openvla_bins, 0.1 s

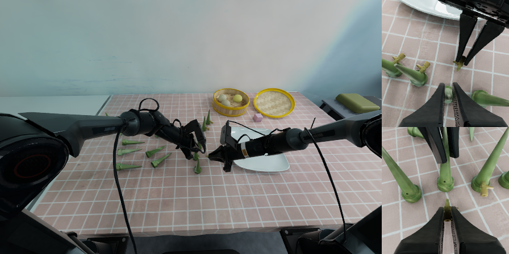R 90 124 543, -76 30 58, 25 -70 68, 7. L 22 85 524, 60 46 66, 20 71 -68, 9. Camera 515, 0 -69 -72

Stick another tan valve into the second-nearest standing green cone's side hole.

127 129 129 128 127 127 0 128 128 128 128 128 128 0
